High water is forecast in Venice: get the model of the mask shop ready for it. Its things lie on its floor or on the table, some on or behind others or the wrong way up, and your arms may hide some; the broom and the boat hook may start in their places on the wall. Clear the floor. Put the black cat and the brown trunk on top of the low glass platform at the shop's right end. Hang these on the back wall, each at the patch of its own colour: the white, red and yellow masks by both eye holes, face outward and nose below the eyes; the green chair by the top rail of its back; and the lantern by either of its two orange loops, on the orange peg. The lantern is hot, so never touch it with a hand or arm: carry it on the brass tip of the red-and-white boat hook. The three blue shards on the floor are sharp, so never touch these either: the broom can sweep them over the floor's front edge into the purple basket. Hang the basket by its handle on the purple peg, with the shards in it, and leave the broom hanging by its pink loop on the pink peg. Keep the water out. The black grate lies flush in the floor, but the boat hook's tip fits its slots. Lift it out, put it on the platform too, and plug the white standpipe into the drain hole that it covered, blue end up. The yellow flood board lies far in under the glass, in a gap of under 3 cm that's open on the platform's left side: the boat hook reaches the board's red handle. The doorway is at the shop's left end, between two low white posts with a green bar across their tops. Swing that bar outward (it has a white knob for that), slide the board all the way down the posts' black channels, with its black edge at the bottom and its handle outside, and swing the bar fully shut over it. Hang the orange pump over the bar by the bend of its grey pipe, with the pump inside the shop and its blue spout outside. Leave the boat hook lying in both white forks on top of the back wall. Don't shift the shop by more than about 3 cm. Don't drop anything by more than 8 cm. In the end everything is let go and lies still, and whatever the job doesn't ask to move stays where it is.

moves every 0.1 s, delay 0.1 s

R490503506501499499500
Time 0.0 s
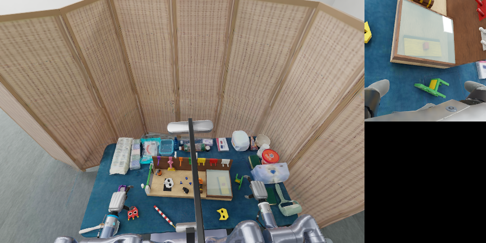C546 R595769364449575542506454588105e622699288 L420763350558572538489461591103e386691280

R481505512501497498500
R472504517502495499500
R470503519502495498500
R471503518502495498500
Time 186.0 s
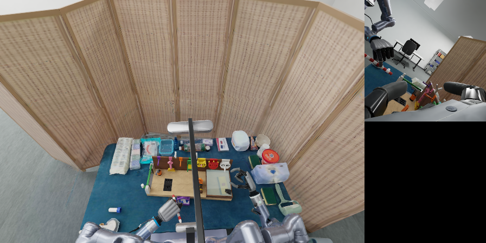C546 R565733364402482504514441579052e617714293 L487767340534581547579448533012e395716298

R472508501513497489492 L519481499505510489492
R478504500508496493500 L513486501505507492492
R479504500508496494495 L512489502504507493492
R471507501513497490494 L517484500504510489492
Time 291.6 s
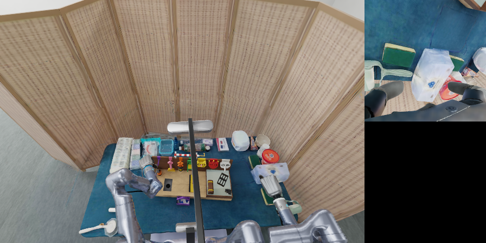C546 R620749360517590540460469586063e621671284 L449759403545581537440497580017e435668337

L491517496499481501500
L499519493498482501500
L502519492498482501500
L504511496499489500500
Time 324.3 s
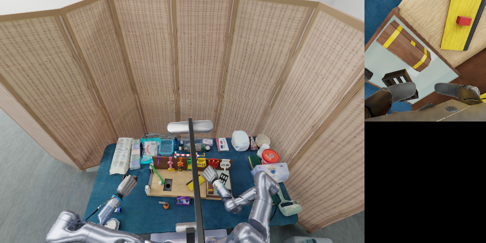C546 R546774385519596521434497575026e595691334 L415752372471576558577482562058e390674297

R520491495 L525505504498507500500
R520491494501498499509 L525505503498506499493
R524488491501498500508 L531507504498506500493
R532486491501499499505 L538508505498507500500
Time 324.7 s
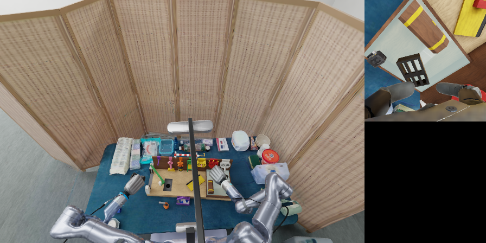C546 R556769383518596523432495573031e604683328 L426755374477578559583484554051e392675302

R520490494 L525505503498505499500
R520490493502499499511 L524506503498504499493
R524488490502498500511 L531508504498504501493
R531486489502499498507 L539509503498505500500
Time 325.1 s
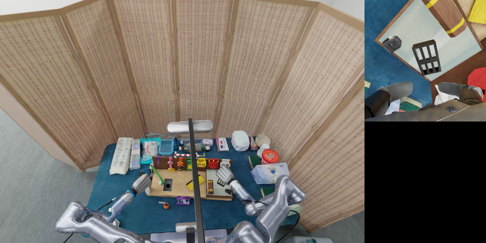C546 R566765380517595525431494572038e609676320 L437758377480579558586486548044e394677307

R520490493 L526506501498503499500
R519491492502501499511 L525506501498502499494
R524488489503501499511 L531508503499502500494
R531486488504501498507 L540509501498504500500
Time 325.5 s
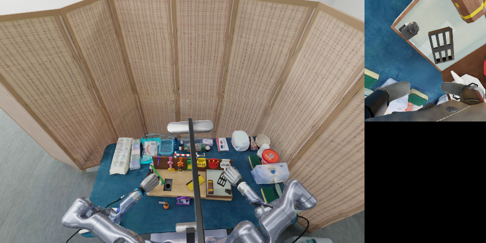C546 R576760377519594528431493572045e613671313 L448761378482580558588488545038e396680311

R520490493 L527507500498502499500
R520490492503502498511 L526506500498501499495
R524487489504503499511 L531509502498501500495
R530487486504504498507 L540510500497502499500
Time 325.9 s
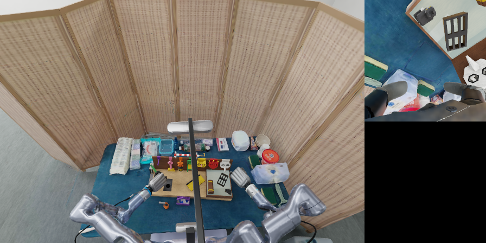C546 R586756373521593532432490573053e615667306 L459764380482581556589489544033e399685317

R519491491503502498500 L527507499
R519491491503504499509 L527507499498501500500
R525489489505505498509 L531510501
R531488486505506497506 L540511499497500499500
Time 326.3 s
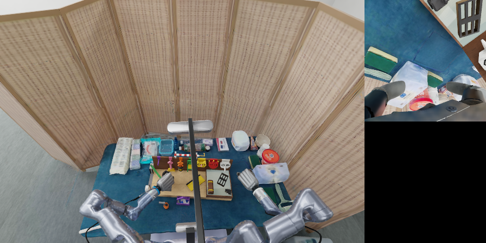C546 R595751369524590535436488576059e616665301 L470768381481581555590492543032e404691323

R519492491503504498500 L526507499
R520494492504505498500 L526506499
R526493490506507498500 L530510501499499501500
R531493487506509497500 L538512500498499500500
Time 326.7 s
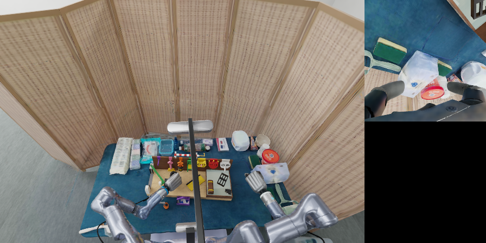C546 R604748366529588538441485579061e617665297 L480771382481583553589492544032e410697328

R519496492504506498500 L525507500
R517499495503504499500 L524508500498499500500
R522500496504505498500 L529511502498497501500
R525500495504506497500 L538512499498498500500
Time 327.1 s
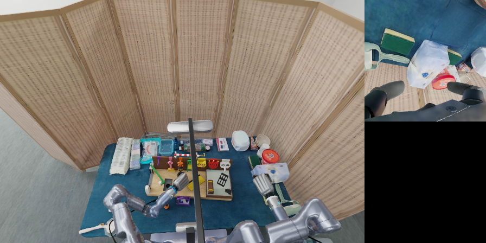C546 R615747362536584541449481584061e619668293 L492776383478584550588495547032e421703333

R516500497503504499500 L524508499
R512501499 L523509500499498500500
R512502500 L528513502499496501500
R513502499 L536514499498497500500
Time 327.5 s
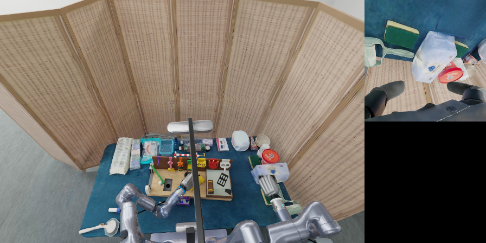C546 R622748361538582542452479585061e621671292 L503781384476584548587497550032e432709336

R508501499 L524509500
R503500500 L519508500499498500500
L518510501498497501500
L519510499
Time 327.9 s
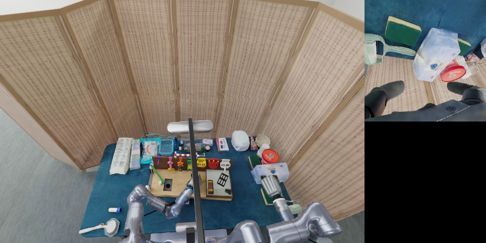C546 R625748361539582542452479585061e621672291 L513785384473585545585498553032e443714337

L515508500499498500500
L512507500
L509506500499498500500
L506506500
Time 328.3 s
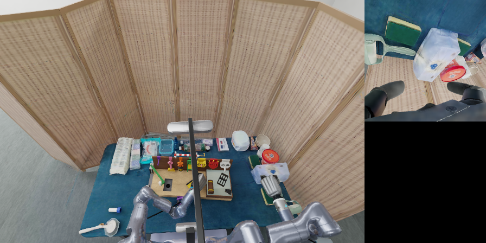C546 R625748361539582542452479585061e621672291 L518788385472586543583499555032e450717336

L506505500499498500500
L506506501e513498500
L506506500499498500500e514497500
L504505501
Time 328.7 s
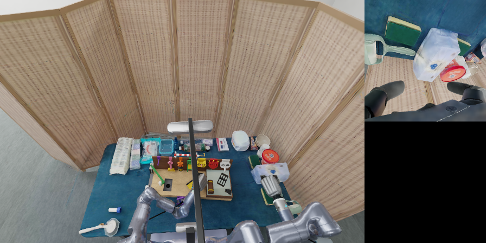C546 R625748361539582542452479585061e621672291 L520790386471586541582500558032e454717335

L503504500
L502502499
L502501498
L502500499
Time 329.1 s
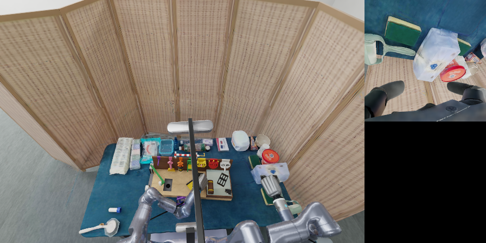C546 R625748361539582542452479585061e621672291 L521791386470586541581500558032e456718335

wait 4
L498505501
L497509502500501501500
L496510503
L497508502
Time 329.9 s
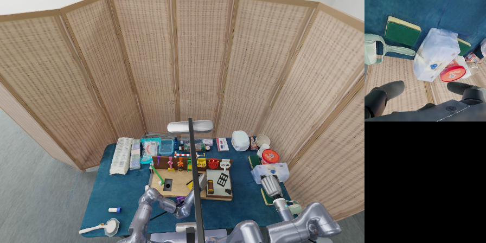C546 R625748361539582542452479585061e621672291 L520793386470586541581501558032e456718335

L498504501
L498504501e505497501
L498506502e506497501
L497506504
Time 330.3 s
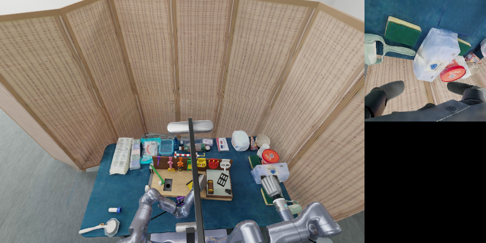C546 R625748361539582542452479585061e621672291 L520796387471586541582501558032e457719334

L497505503
L499503500
hold
hold
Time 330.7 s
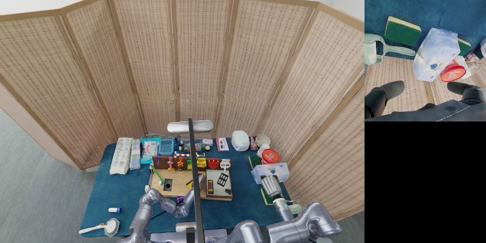C546 R625748361539582542452479585061e621672291 L519797388470586541582501558032e458719334

hold
L500501500500500501470
L500500500500500501470
L500500500500500500493
L500500500500500500493
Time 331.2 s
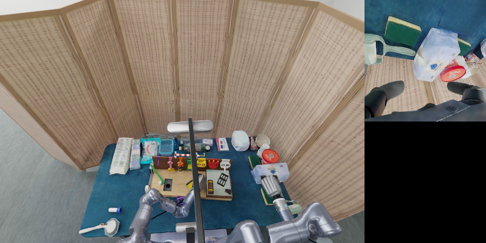C546 R625748361539582542452479585061e621672291 L519797388469586541582501558011e458719334

L500500500500500500493
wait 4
L498494499
L496488499
L490481499
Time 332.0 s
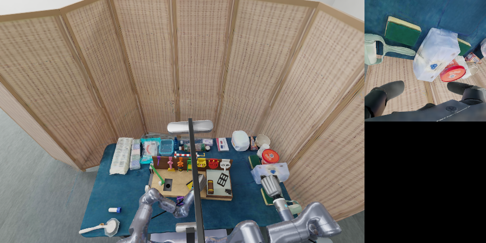C546 R625748361539582542452479585061e621672291 L518796387469586541582502557011e457717335

L485478498
L479479495
L475481491
L471485488498497495493
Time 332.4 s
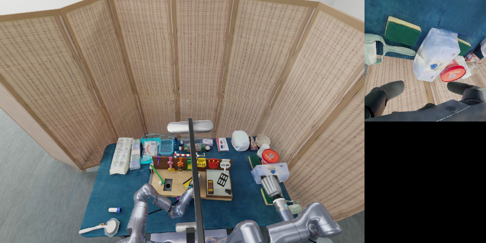C546 R625748361539582542452479585061e621672291 L512788385470586541582501558011e450712338

L469487487496495490493
L479493493497496493493
L479491495496495492493
L474487492494493486493e466492496
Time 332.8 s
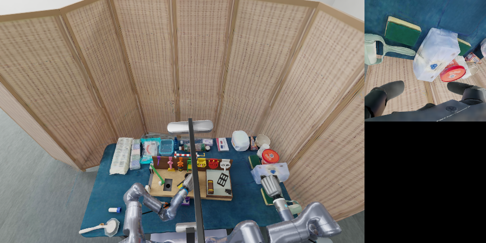C546 R625748361539582542452479585062e621672291 L502784381477591536578495562011e438710337

L478490496497495491493
L478490497497496493493
L474485495495494487493
L477489499497495491493
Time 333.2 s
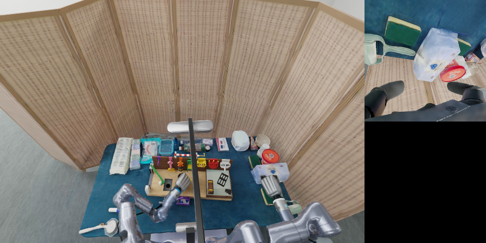C546 R625748361539582542452479585062e621672291 L493779378491595529571486569011e426706335

L477488498496496491493
L472482497493495486493
L462478503493493486493
L464476504494494486493
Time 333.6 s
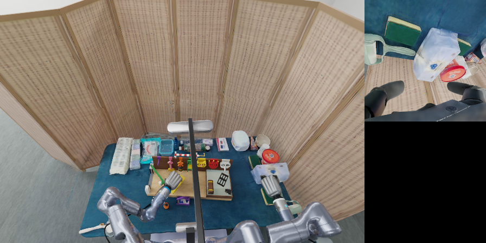C546 R625748361539582542452479585062e621672291 L482773377507598521562480576011e412700328

L464476506494494485493
L463476508493495485493
L463477511493496486493
L461478514494496487493
